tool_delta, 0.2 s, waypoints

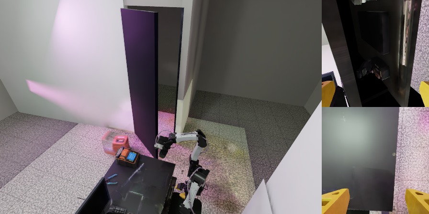R 9 1223 966, -34 93 9, 26 0 96, 57. L 156 1423 722, -85 46 27, 41 88 -22, 91. Camera 1519, 0 58 81, 100 0 0

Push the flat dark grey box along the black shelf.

R500500500500500500501 L497482480495500495503
